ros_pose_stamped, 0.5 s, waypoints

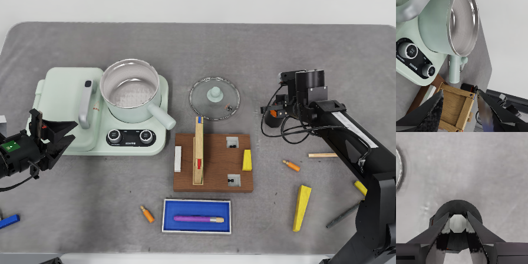R 469 -244 91, 59 8 -81, 14 -99 0, 16. L 298 267 242, 67 -55 -50, 39 -31 87, 32. Camera 8 12 849, 44 -2 -90, 1 -100 3
right_pose: {position: {x: 0.4691, y: -0.2443, z: 0.0908}, orientation: {x: -0.948, y: -0.066, z: -0.311, w: 0.020}}
right_gripper: {position: 0.0158}
left_pose: {position: {x: 0.2983, y: 0.2674, z: 0.2419}, orientation: {x: 0.782, y: 0.371, z: 0.212, w: 0.454}}
left_gripper: {position: 0.0316}

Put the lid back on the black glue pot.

right_pose: {position: {x: 0.4638, y: -0.2363, z: 0.0893}, orientation: {x: -0.947, y: -0.065, z: -0.315, w: 0.018}}
right_gripper: {position: 0.0000}
left_pose: {position: {x: 0.2983, y: 0.2674, z: 0.2416}, orientation: {x: 0.782, y: 0.371, z: 0.212, w: 0.454}}
left_gripper: {position: 0.0317}
